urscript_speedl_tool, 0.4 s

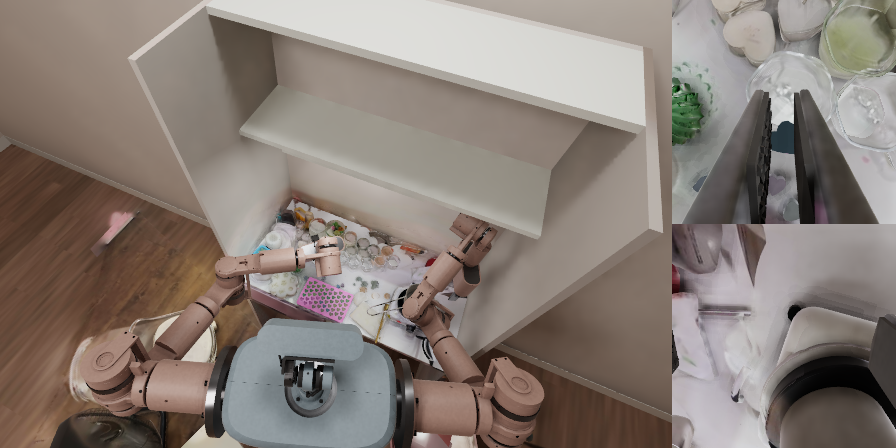R 419 1143 496, -1 100 1, -9 0 -100, 82. L -46 1193 640, -13 92 38, 95 0 32, 9. Camera 1274, 2 84 54, 100 -2 0

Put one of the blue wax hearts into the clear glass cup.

speedl(in_tool([0.000, 0.000, 0.000, 0.00, 0.00, 0.00]), a=5) # right
rq_move(0) # right
speedl(in_tool([0.008, -0.003, 0.008, 0.01, 0.01, -0.02]), a=5) # left
rq_move(240) # left
